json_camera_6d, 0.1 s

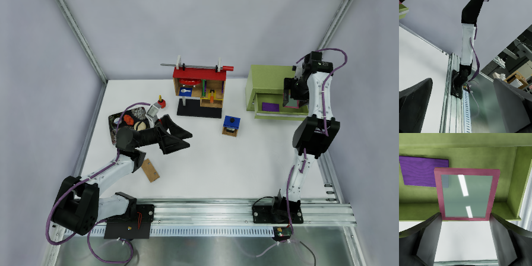R 417 -133 974, 2 21 98, 100 8 -4, 68. L -44 19 750, 97 -21 -15, -7 34 -94, 87. Camera 951, -1 -51 -86
{"right": {"position": [0.417, -0.133, 0.974], "rotation": [0.089, -0.975, 0.204, 0.996, 0.082, -0.042], "gripper": 0.068}, "left": {"position": [-0.044, 0.019, 0.750], "rotation": [-0.244, -0.917, -0.316, -0.069, 0.342, -0.937], "gripper": 0.087}}

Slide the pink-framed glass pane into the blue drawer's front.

{"right": {"position": [0.420, -0.142, 0.962], "rotation": [0.090, -0.984, 0.157, 0.995, 0.082, -0.058], "gripper": 0.027}, "left": {"position": [-0.044, 0.019, 0.750], "rotation": [-0.243, -0.917, -0.316, -0.069, 0.342, -0.937], "gripper": 0.087}}
